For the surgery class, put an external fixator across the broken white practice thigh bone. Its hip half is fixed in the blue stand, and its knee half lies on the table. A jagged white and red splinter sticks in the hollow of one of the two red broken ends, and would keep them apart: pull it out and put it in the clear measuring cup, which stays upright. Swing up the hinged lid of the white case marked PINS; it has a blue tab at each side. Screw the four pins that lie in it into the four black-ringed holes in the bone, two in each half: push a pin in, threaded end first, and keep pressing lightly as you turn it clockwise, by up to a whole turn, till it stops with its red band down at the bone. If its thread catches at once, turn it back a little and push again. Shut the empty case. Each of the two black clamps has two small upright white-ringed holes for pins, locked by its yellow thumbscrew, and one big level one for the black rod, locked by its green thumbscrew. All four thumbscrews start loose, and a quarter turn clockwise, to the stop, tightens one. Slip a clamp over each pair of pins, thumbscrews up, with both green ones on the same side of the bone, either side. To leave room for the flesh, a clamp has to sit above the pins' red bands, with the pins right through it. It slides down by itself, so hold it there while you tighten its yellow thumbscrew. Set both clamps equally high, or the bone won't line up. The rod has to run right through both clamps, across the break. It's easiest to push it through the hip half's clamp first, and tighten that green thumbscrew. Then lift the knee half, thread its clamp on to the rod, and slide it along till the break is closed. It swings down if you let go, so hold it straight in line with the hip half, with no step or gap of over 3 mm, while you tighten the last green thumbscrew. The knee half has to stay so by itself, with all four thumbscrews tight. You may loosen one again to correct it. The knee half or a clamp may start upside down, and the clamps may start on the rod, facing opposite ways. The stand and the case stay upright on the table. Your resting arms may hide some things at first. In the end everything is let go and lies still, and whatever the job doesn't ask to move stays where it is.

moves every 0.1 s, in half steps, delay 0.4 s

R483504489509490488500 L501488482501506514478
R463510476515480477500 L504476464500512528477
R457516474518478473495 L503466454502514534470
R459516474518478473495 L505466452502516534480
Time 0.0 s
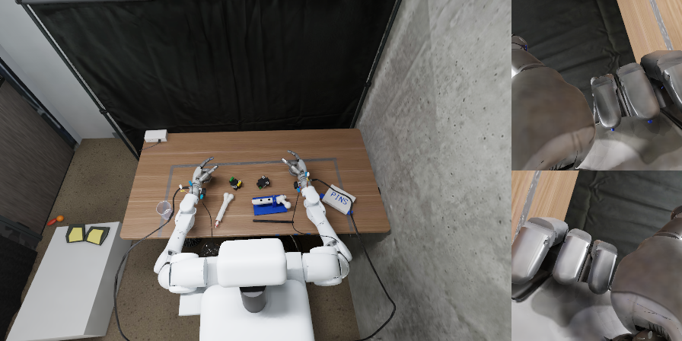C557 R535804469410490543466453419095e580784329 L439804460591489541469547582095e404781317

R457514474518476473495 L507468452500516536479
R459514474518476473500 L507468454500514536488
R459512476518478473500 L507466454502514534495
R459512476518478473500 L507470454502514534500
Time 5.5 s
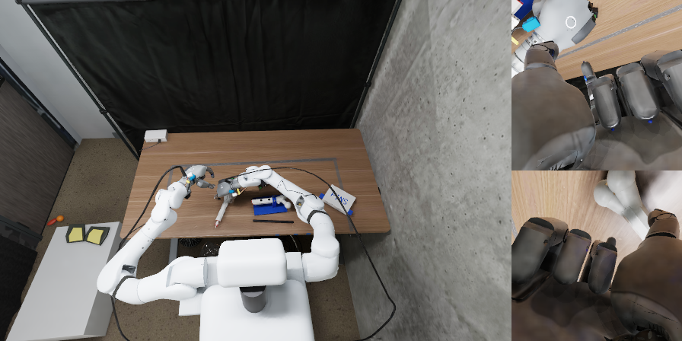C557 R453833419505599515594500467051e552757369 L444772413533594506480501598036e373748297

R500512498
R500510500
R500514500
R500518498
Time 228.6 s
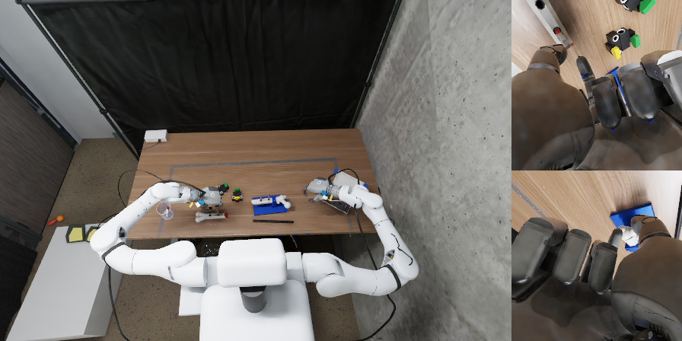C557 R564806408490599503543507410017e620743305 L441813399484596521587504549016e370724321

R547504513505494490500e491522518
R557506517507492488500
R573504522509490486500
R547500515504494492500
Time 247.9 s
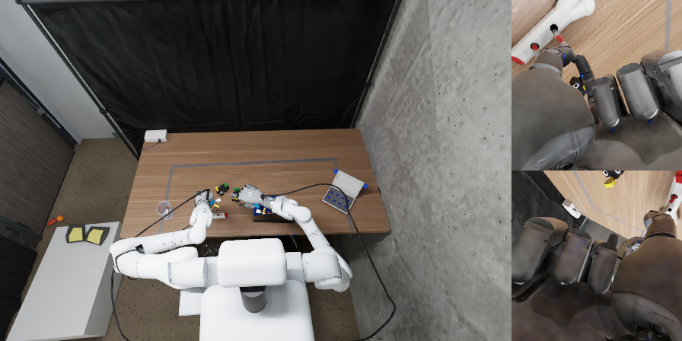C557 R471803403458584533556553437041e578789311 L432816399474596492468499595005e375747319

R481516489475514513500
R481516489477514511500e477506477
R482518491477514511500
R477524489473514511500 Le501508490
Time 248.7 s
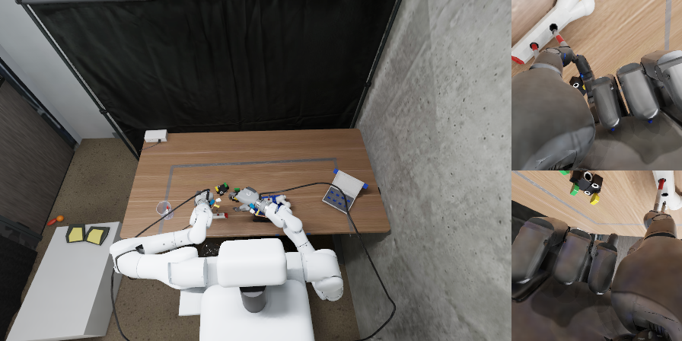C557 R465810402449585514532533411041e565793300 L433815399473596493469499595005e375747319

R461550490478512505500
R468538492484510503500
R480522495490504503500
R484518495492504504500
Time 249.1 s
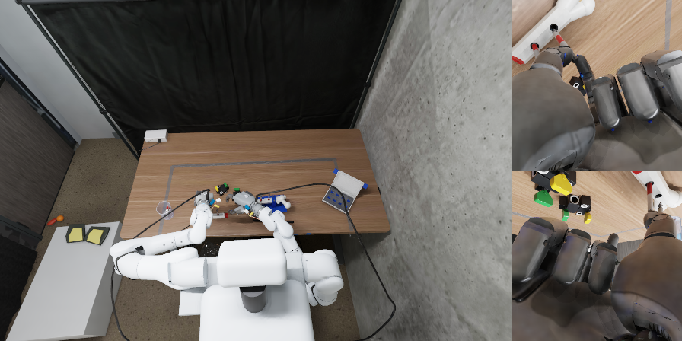C557 R458820401445583503518516403041e556795295 L433816399473596493468499595005e375748318

R486520499492506502500
R484518497492506502500
R484516495494504504500
R488514497494502502500 Le501508490
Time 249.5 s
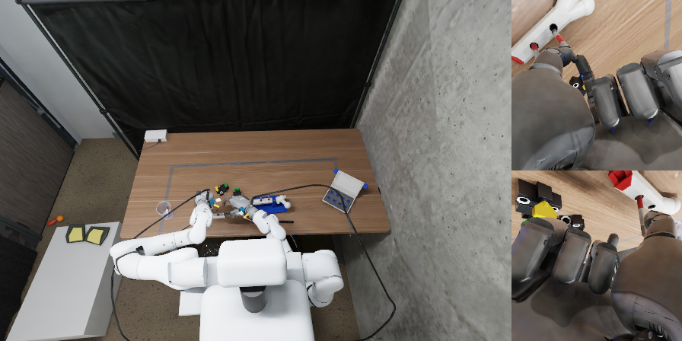C557 R454825400443582499513507401041e550795294 L432816399473596492468499595005e375748318

R490514495494502502500 Le501508490
R490510497494504502500
R488512499494504502500
R490508497
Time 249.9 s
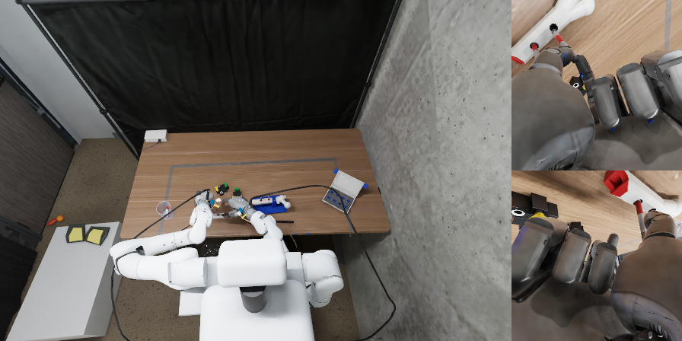C557 R452829400443582497510503401041e547794294 L433815399473596493469499595005e375748317

R496504498
hold
hold
hold
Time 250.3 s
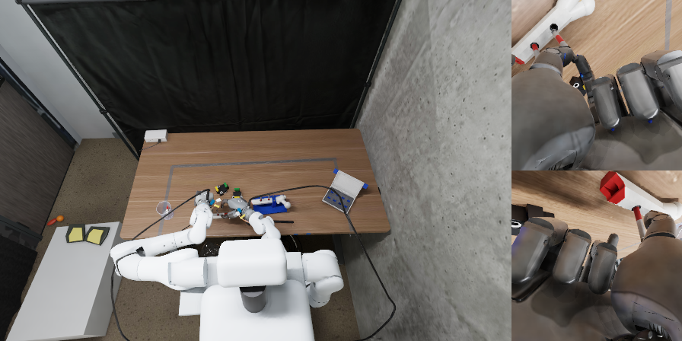C557 R450831400442581495508499400041e546794294 L433816399473596493468499595005e375749317

R500518500500502502500
R502532498
R504538496498504500500
R506532498
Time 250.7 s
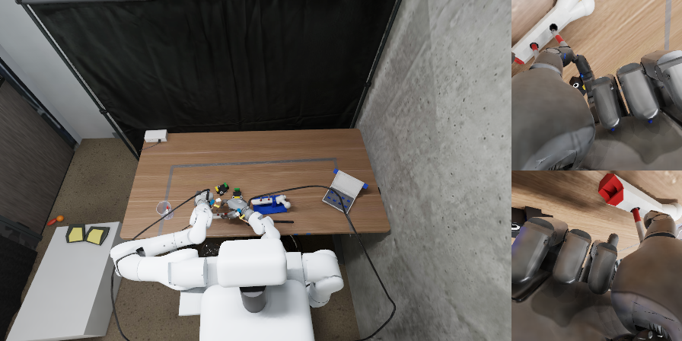C557 R450831400442581495508499400041e546794294 L432816399473596492468499595005e375749317

R504528498
R502524498
R504514500
R504512502
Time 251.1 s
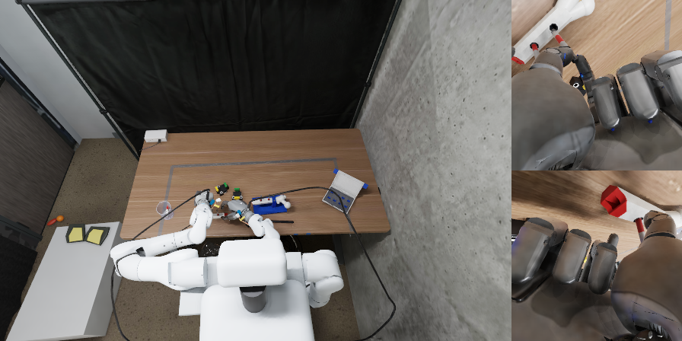C557 R450836400441581496505500400041e546794294 L433816399473596493468499595005e375749317

R504512502
R504518500
R504518502
R502514502
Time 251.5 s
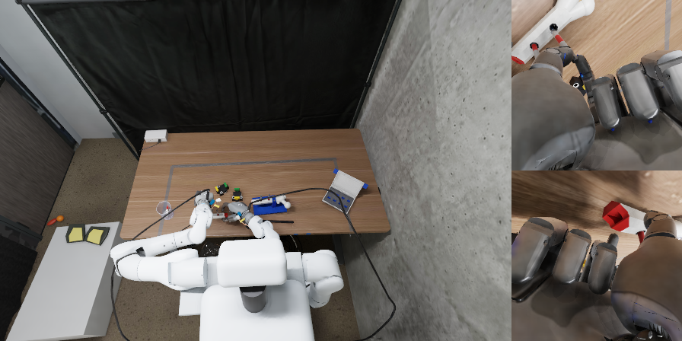C557 R450839400441581496505499400041e546794294 L433816399473596493468499595005e375749317

R502506502500500500460
R502500502500500500460
R502500502500500502477
R502500502500500502477
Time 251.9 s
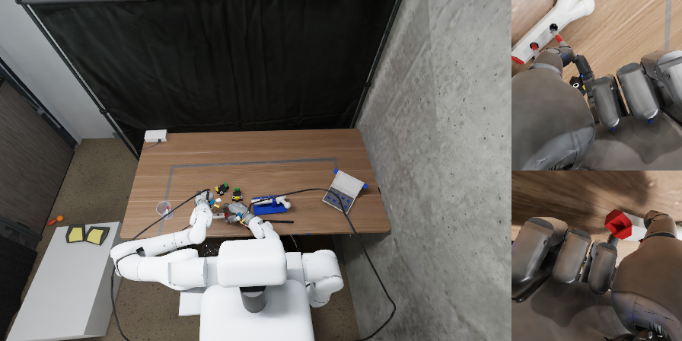C557 R450842399441581496505499400041e546794294 L433816399473596493468499595005e375749317

R504500502500500500477
hold
hold
hold
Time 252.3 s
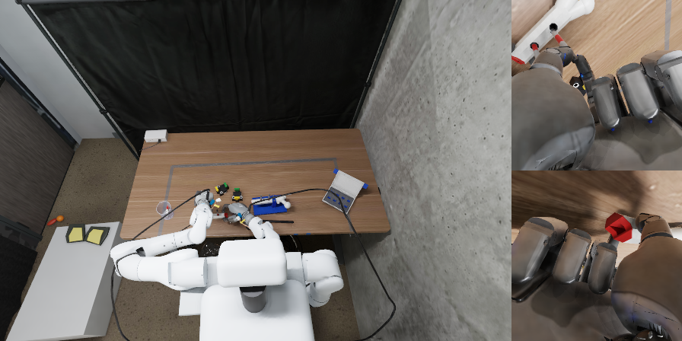C557 R450843399441580496506499400026e546794294 L433816399473596493468499595005e375749317

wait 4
L500504500502500502498
L500506502506500504498
L502514496508500504498
L502516494508500504498
L502514492
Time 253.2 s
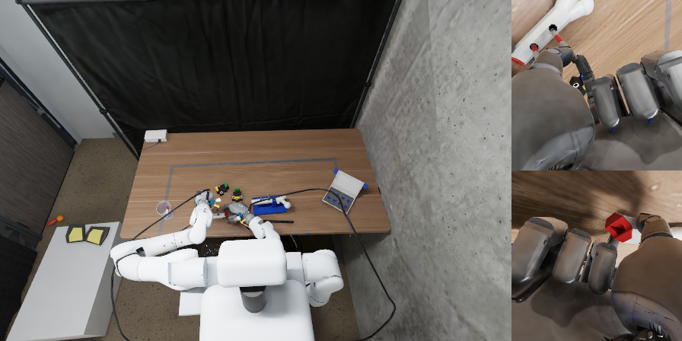C557 R450843400441581496506499400026e546794295 L432815400472596495468496595005e376750316

L502510494
L500504498
hold
hold
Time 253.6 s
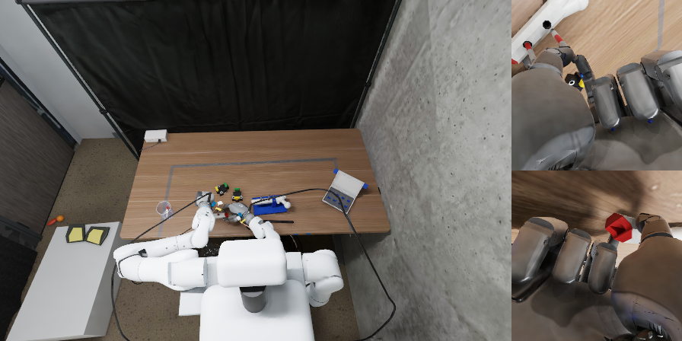C557 R450843400441581496506499400026e546794295 L433817399470595499469491595005e377752316

L500502498
L500504496500498502498
L500504496
L502508496
L500508498
L500510500e505514488
L500510498e505516486
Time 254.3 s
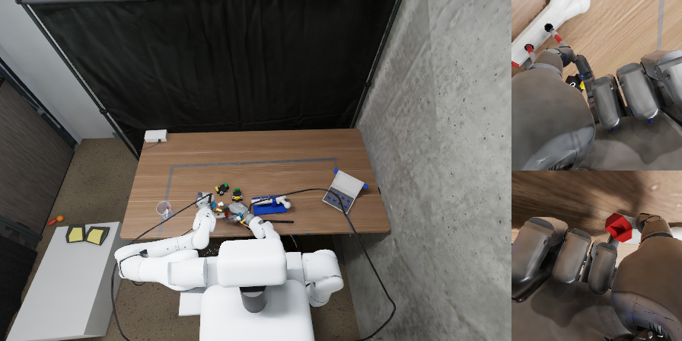C557 R450843400441581496506499400026e546794295 L433817399469595499468491594005e377754316

L500508496
L502506498
L504504500
L502504502
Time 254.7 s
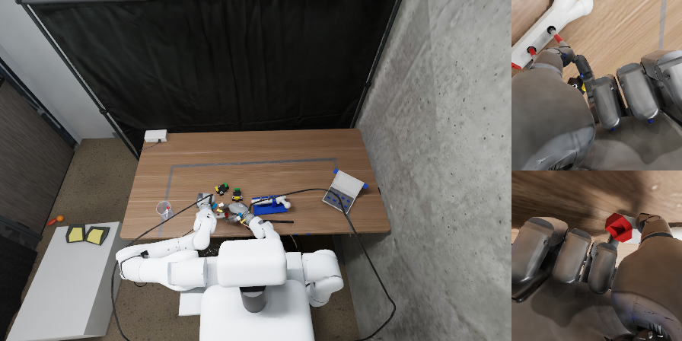C557 R450843400441581496506499400026e546794295 L433819399469595498468491594005e378755315

L500504504
L498504502
L496504502
L496504498e501506488
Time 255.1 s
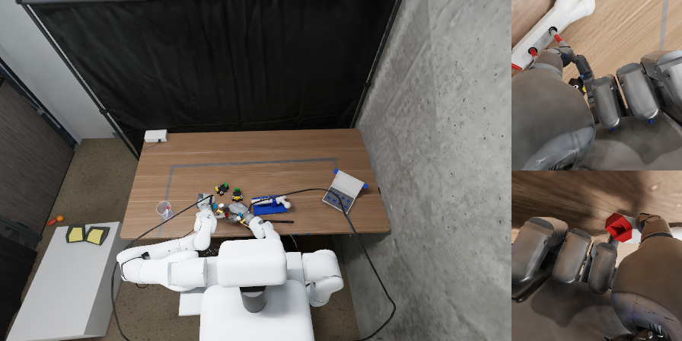C557 R450843400441581496506499400026e546794295 L433820399469595499468491594005e378756314

L494506494e501508484
L500506494
L502506494
L502510496
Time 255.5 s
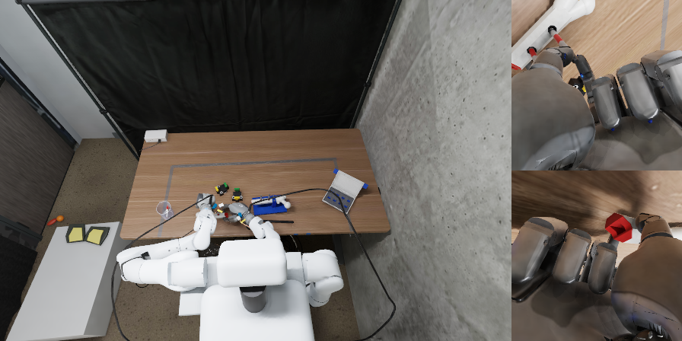C557 R450843400441581496506499400026e546794295 L432820399469595499468491594005e378757313

L502512498
L500514496
L500516496
L500518496
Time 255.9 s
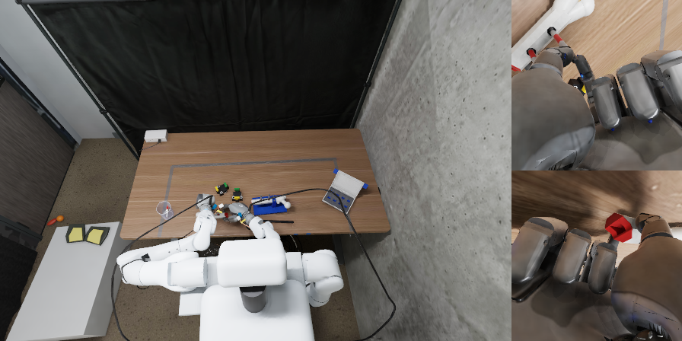C557 R450843400441581496506499400026e546794295 L433821399469595500468490594005e379758312

L500518496
L500516496
L500516494e507514488
L500512494e505512488
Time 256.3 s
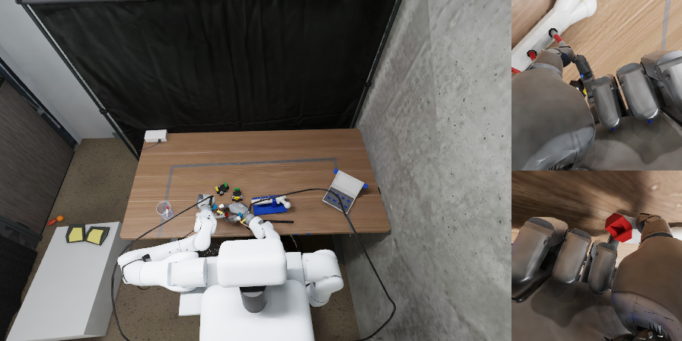C557 R450843400441581496506499400026e546794295 L433823399469595499468490594005e379759312

L500508494
L500506496
L500506496
L500506496
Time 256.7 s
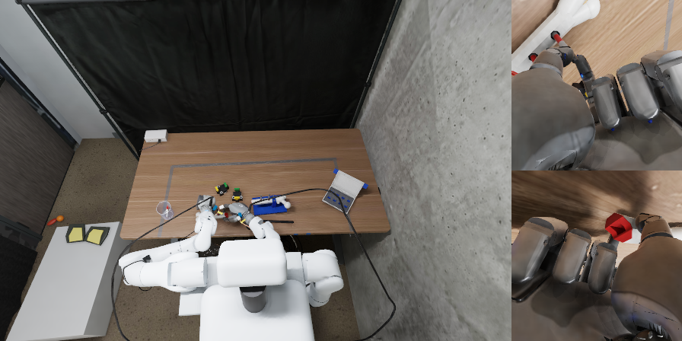C557 R450843400441581496506499400026e546794295 L432825399469595499468490594005e380760311

L500500500
hold
hold
hold
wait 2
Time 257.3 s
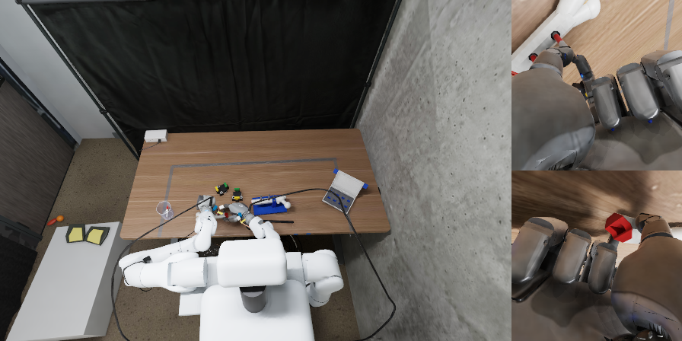C557 R450843400441581496506499400026e546794295 L432825399469595499468491594005e379760310

L500502500
L500502500502516500498
L500502500500532500498
L498502496498540500499
R496500496 L496502496498540500499
R496500496 L494500496500540502499
R496500498 L494500496500540502499
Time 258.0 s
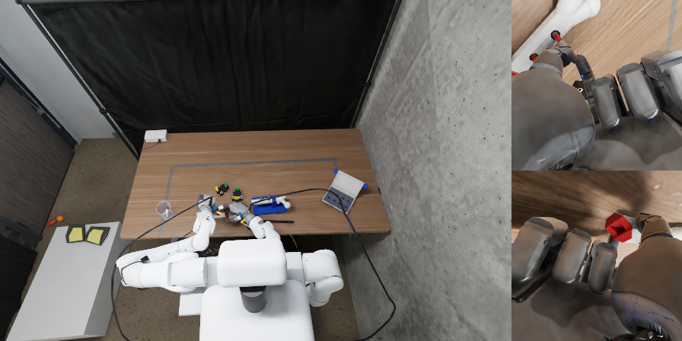C557 R451843400441581496505499400026e546794295 L433825400470595503478490597004e376754309

L494500496498540502499
L494502498500540502499
L494502498500544500499
L494500498498548500499e502488464
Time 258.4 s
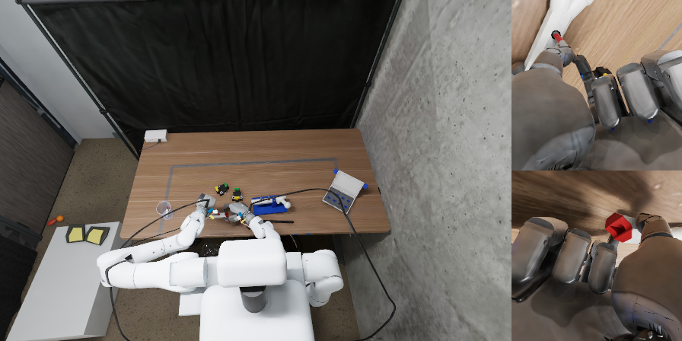C557 R451843400441581496505499400026e546794295 L433825400472595510507491599004e370738305

L492502496498550500499e501492478
L490502495498544498499
L492502498498540500499
L494502500498540502499e501524512
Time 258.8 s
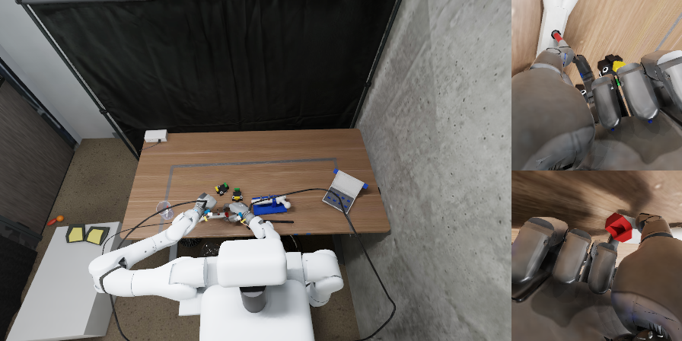C557 R451843400441581496505499400026e546794295 L434825400475595517533492594004e369733300

L496502504500540500499e505548512
L498500506500538498499
L498500506498538500499
L498502506500538500499
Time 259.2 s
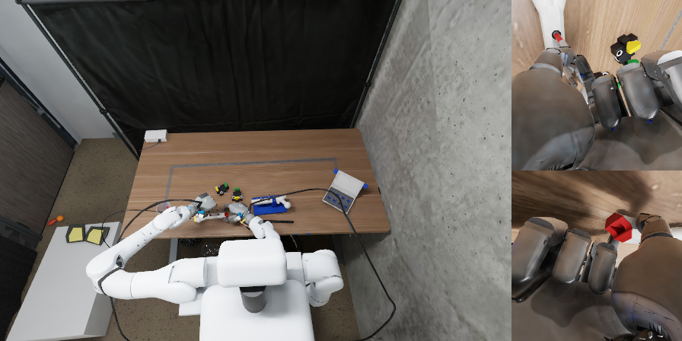C557 R450843400441581496506499400026e546794295 L433825399481596522560493580004e370733301

L498500506500538500499e520554545
L498502506498538500499e523550551
L498500508498538500499
L498500506500538500499
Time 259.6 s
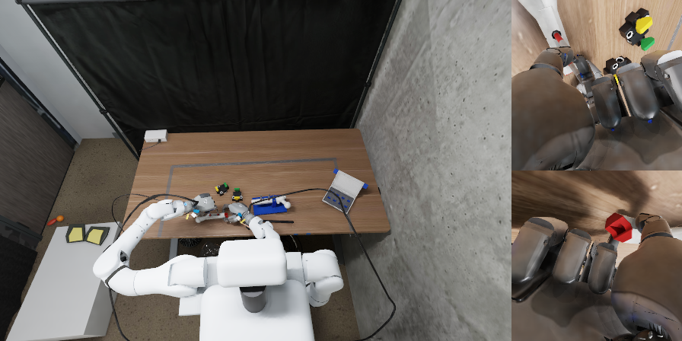C557 R450843400441581496506499400026e546794295 L433825398489596526580493560004e372742306

L500502506500538500499
L500502506498540500499
L500502506498540500499
L500502506500540500499e510468567
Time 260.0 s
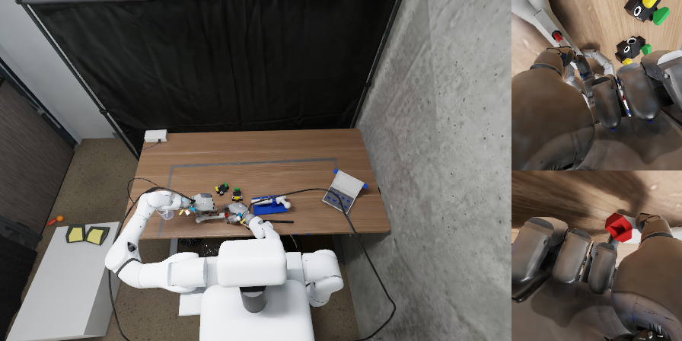C557 R450843400441581496506499400026e546794295 L433825398497596527593493536004e375748317

L500502506500540502499e500408580
L500504502502536506499
R498500496 L494502500500530502499e509342595
R496500494 L490502497498522502517e514356581
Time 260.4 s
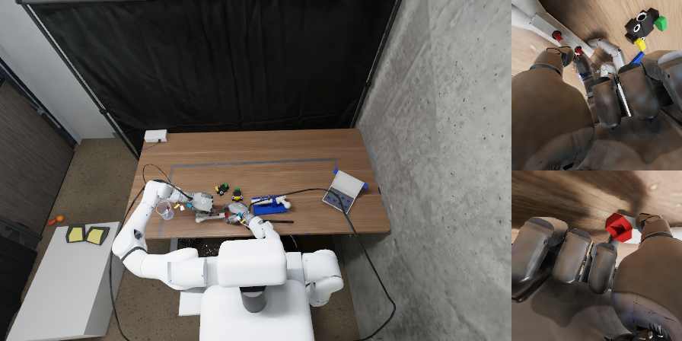C557 R450843400441581496505499400026e546794295 L433825398506596526599492509004e378745329

R492500492 L482502493498516502517e514372567
R489500487 L477502489498512502511e511396551
R489500487 L469502486498506504500e508420533
R489500487 L469500486498504504500e503446516
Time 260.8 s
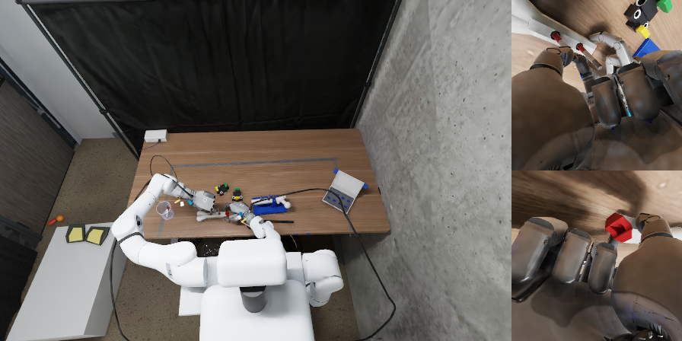C557 R452843401441581497504499400026e546794295 L435825400508596526600492496006e378733339

R489500489 L473500488
R494500494 L488498501
R496500496 L498496502498486502500
R498500498 L498496500498472502500e478506463
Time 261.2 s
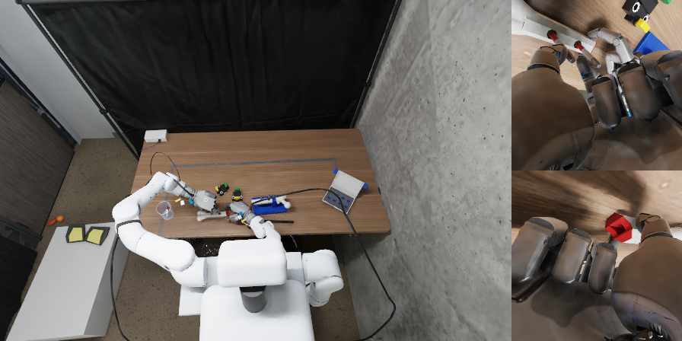C557 R451843400441581496505499400026e546794295 L434826399509596525599492492016e380722345

L498496494498466504500e469508448
L504494494498466502500
L504492496500466502500
L500492496500466502500
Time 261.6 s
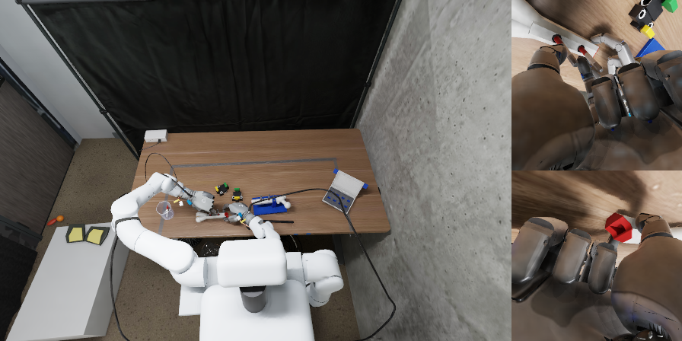C557 R450843400441581496506499400026e546794295 L432826399503597524600495506016e378719342

L502494496500466502500
L504494500500464502500
L504496500502464502500
L502498496502466504500
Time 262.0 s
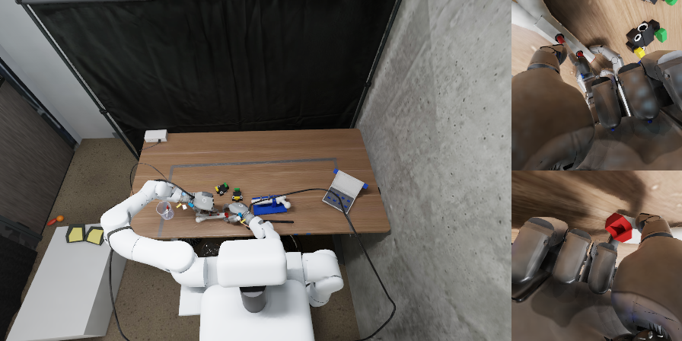C557 R450843400441581496506499400026e546794295 L432826398496597523596497529016e373720333

L504500494500466504500
L506498496500464502500
L506498496502464502500
L506498496502466502500
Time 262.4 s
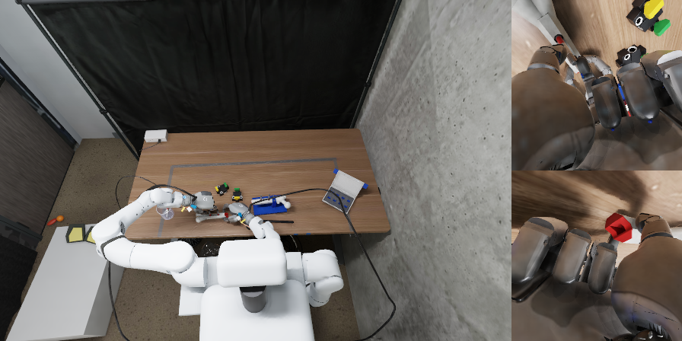C557 R450843400441581496506499400026e546794295 L432825399487597520585500553016e370720323

L506496498502466502500
L506496500502464502500
L508496498502464502500
L508496498502466502500
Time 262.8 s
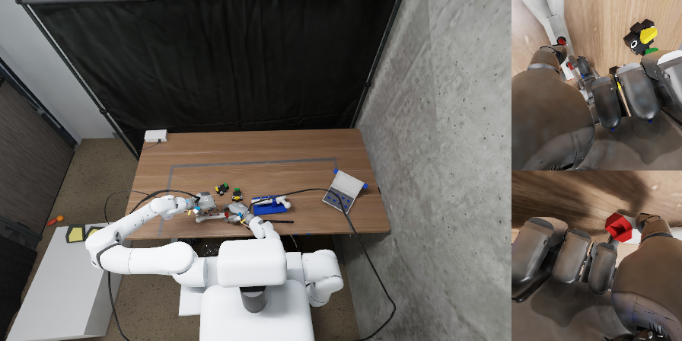C557 R450843400441581496506499400026e546794295 L432826399480597515568502573016e369719316

L510496499502480500500
L510496499
L506496502
L502496504
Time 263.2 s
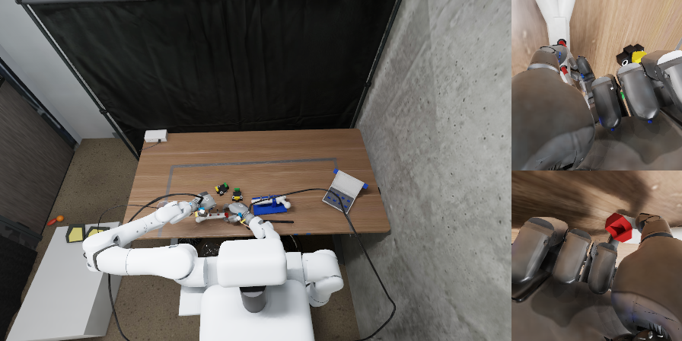C557 R450843400441581496506499400026e546794295 L431826399474596510546504589016e369717313

L504496504
L504496504
L502496502
hold
